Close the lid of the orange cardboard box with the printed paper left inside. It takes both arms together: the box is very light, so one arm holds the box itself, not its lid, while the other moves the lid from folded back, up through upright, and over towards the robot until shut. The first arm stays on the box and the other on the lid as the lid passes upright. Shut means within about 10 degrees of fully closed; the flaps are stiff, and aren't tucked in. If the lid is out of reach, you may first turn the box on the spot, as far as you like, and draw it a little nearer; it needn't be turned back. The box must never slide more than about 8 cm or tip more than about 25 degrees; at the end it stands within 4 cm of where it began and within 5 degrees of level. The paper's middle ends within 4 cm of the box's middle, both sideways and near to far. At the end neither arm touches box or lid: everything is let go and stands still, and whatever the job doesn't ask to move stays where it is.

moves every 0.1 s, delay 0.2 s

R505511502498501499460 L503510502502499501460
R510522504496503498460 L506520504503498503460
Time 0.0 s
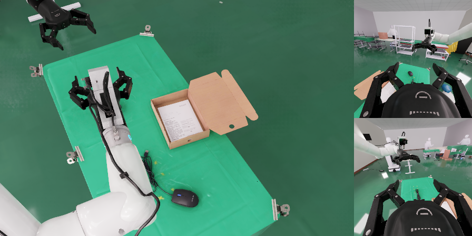C555 R450660404465516592594505535108e445649278 L438657426569510428428496431107e325652475

R514530506494504498460 L508528504504498504460
R513533506493504498472 L509529504505498504465
R514534506493504498484 L510530505505498505477e502497502
R509521504496503498493 L507519503503499503488e501495503
R509522504496503498500 L507518506504498502500
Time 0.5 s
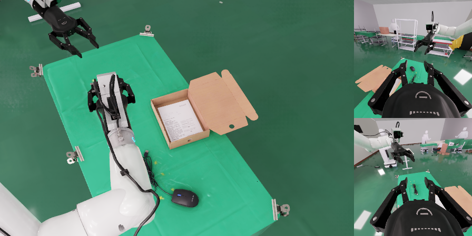C555 R456674406471527592596504529053e445650279 L442670428570520431431496428048e325652475

R512530505494503498500 L509523508505497503500
R514536506493504499500 L509530506505498505500
R510521505496503499500 L506520503503499503500
R510521505496503499500 L508518504503498502500
R512528505494504498500 L509525505504498504500
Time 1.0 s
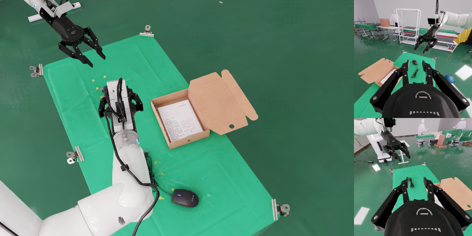C555 R462687408477535591597503523052e445651281 L445681430571529435433497426046e326652475

R514534507493504498500 L509531504504498505500
R509521505496502499500 L508518503503498503500
R509521505496503499500 L508519504503498503500
R514527506494504498500 L508525504504498504500
R514533507493504498500 L510530505505498505500
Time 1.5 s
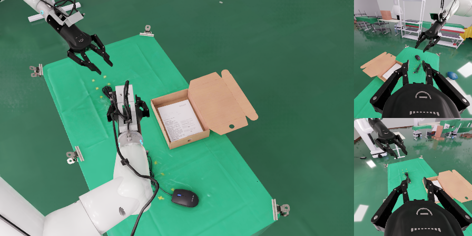C555 R468700410484544588599503517052e446653283 L449693433571537440436498423046e329653475

R509520506496503499500 L508518503503499502500
R510520506496503499500 L508517502503499502500
R513528506494504499500 L510525505504498504500
R515533507493504499500 L510529504505498505500
R511520506496503499500 L509517503503498503500
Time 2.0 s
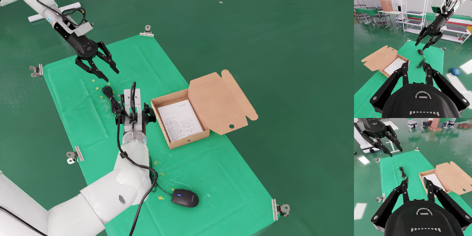C555 R473715413490554584600503510052e447655287 L452706436569547445439499421046e332654475

R510519506496503499500 L508518503503499503500
R513527506494504499500 L509524504503499504500
R515532508493504499500 L511529504504498504500
R510519507496502499500 L509517502503498502500
R510519507497502499500 L508518502503499503500
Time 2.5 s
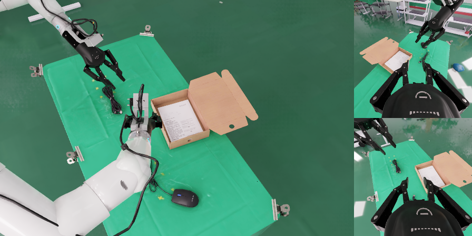C555 R480729415497563578600502502052e448657293 L456719438567555451441499419046e337656474

R514527506495504499500 L509525504503498504500
R514533508493505500500 L511529504504498505500
R509519508496502499500 L508518501502499503500
R510519508496502499500 L510517502503499503500
R514526507494504500500 L510524505504498504500
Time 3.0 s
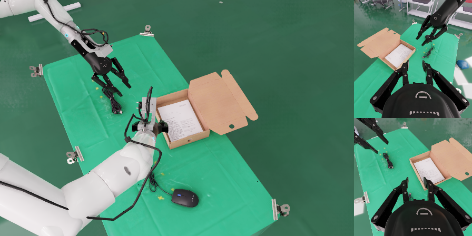C555 R485741417501569572600501497052e450660302 L459730440564562456444499417046e343658472

R512528508494504500500 L510525503504499504500
R509518510496503500500 L509518502502499503500
R508515507497502500500 L509513501502499502500
R508513506497502499500 L507512501502499502500
R506512505497502500500 L505511501
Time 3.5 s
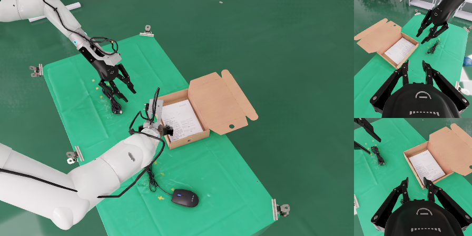C555 R490753419505576565600501491052e451661311 L463741443561569461446500416046e349659471

R504509505 L505509501501499502500
R505507504499501500500 L505507500
R504505504499502500500 L505505500
R504505504 L503505501501500501500
R504506503498501500500 L503505500
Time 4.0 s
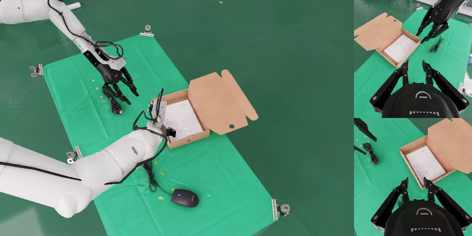C555 R493759420507578562599501488052e451661317 L464746444560571463447500415046e353660469

R503504502e504496505 L504503500
R502501504 L503503500500499500500
R503501501500501499500 L503501499
R503500501 L501501499
L500502498
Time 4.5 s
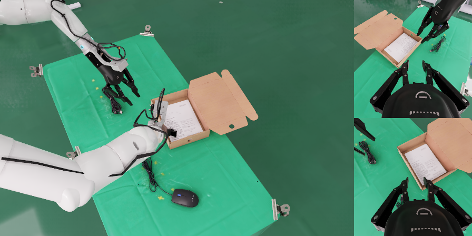C555 R494761421508579561599500486052e452661319 L465747444559572464448500415046e354660469

hold
hold
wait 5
R501510500500501500500
R503519500500503500500
R500526504500504502500
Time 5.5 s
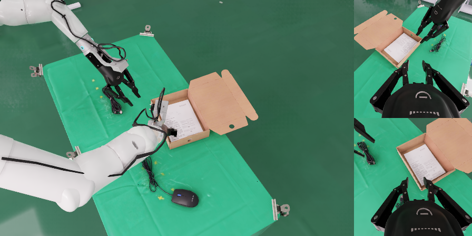C555 R495762420510579560599499486052e451661320 L465748444559572464448500415046e354660469

R499527507500504502500
R498521510501503501490
R497515511501502501490
R497508507501502501478
R498499507501501501483
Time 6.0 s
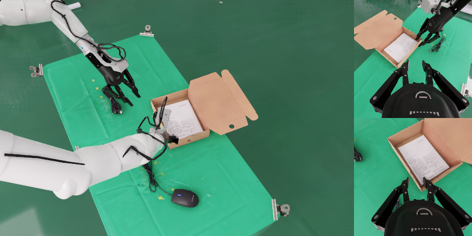C555 R496775421512580559598499481044e448664327 L465748444559572464448500415046e354660469

R500498503501500500489
R499499502
R499498502
R499498502
hold
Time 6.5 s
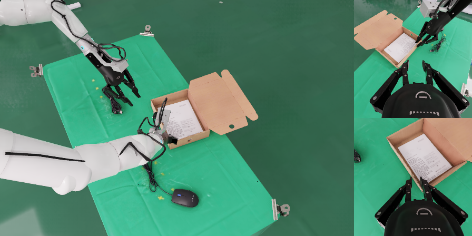C555 R495775422512580559598500480027e447665329 L465748444559572464448500415046e354660469

R493500503500499500493
R486499506501498500493
R479500509501496500488
R477502509500496500491
R476501511500496500488
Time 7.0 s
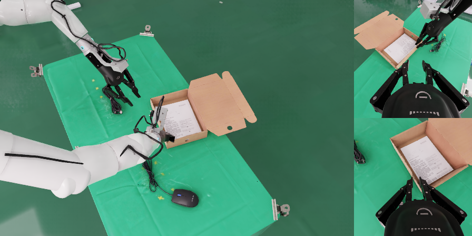C555 R491774424511579561598500483019e446666328 L465748444559572464448500415046e354660469

R477501512501495500491
R482501511501496500493e501499500
R485500511e503497502
R493497507500498500518
R500494503500499499520
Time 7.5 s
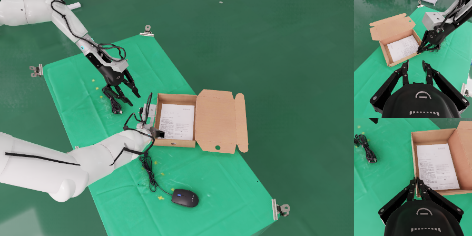C555 R480776429507579561599501488004e445667326 L465748444559572464448500415046e354660469

R502481501501499500515
R503471499502496499500
R512469488502498499500 L504502495
R517471480 L507505489
R519472475501501499500 L510507484
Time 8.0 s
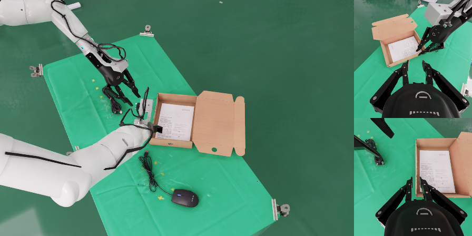C555 R480766429504577563600501492023e448664321 L466748444559572464448500415046e355661468

R514481484 L507504489
R515490480501502500476 L511506484
R516493475502503501476 L516511478
R521493467501504500486 L519512469
R514498474500503500500 L514508477
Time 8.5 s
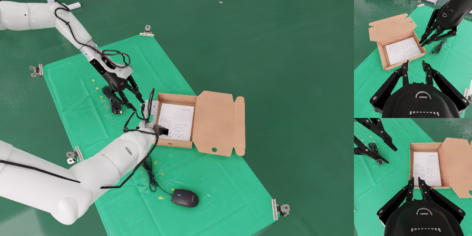C555 R488758420506575565600500490000e451660310 L471752437559572465448501415046e359663465

R513498476501503500500 L514508478
R515498474502504501500 L517511477
R518501469501505501500 L518510472
R514501475500504501500 L514507476
R510501481500504501500 L512506481499500499500
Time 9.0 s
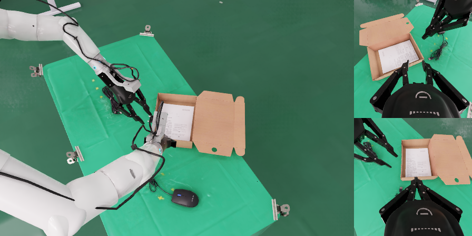C555 R497757406511574566599500484000e450659302 L479758426559572464448501415046e366666458

R509500484501503500500 L510506485
R508500486501503500500 L508505487
R507500488500503501500 L507503489
R506499492 L506502491
R505499494501502500500 L505501493
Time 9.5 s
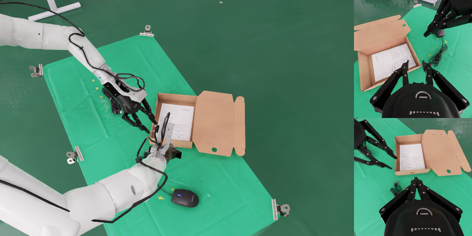C555 R501757399514574566598500480000e449659297 L483761419560572464448500415046e371668453

R505498495501503500500 L505501494e504497500
R504500493500503500500 L505502495e505497501
R503500494 L506499497
R503500496500503500500 L506498498
R502499498501504500500 L504499497
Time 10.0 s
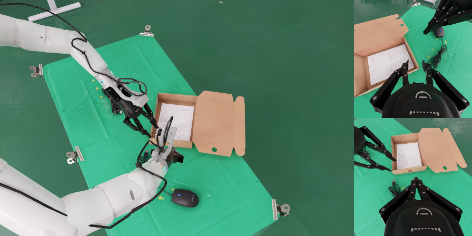C555 R503757395516574565597500476000e448658295 L485763417560572464448500415046e373668452

L503499498
R500501498 L502498499
L501498500
L501498500
L501498501
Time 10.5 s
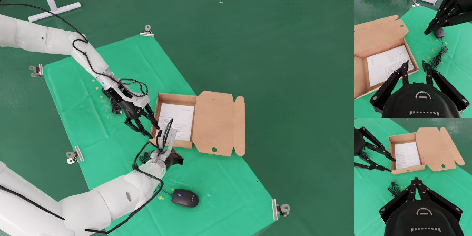C555 R503757395518574565596500473000e447659293 L485763416560572464448500415046e374668451

hold
hold
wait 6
L503507497500498499500
L506515495500497499500
L505524492499496500500
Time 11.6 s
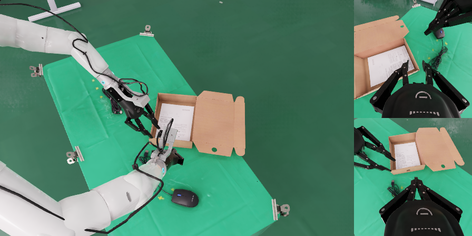C555 R504757395518574565596500473000e447659293 L487763416561571465449501414046e374668449

L507526489498495500500
L506521489499495500489
L504516489499496500489
R505500490500502500500 L502508493499499500478
R510500481500505500500 L500504498499499501483
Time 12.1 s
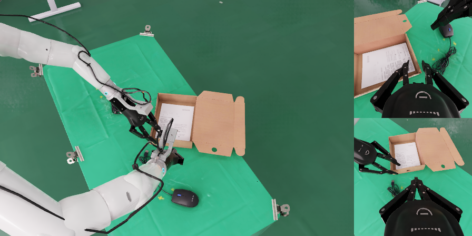C555 R504757395518574565596500473000e447659293 L489773414564570469455501411037e377671443

R516505469500508500500 L498498504501501501484
R518507466501509499500 L490500507502503502492
R514508471500508500500 L489501509502503502500
R513514472500508500500 L486502513502503503493
R517517473501509499500 L483502515503504504494
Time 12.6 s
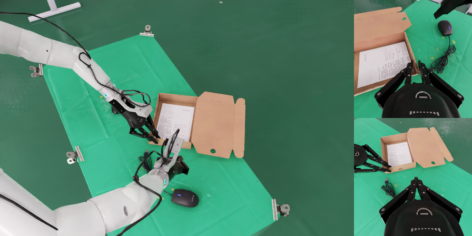C555 R511758384526572564593500462000e444659289 L487774415561572468453500411018e377670445

R512518477500508501500 L486502515503503504495
R507525489500508501500 L487501516503504504494
R512530496501510500500 L485500517503505504495
R506528499501508501500 L488500516502503503500
R503525507502507501500 L490501515501503501489
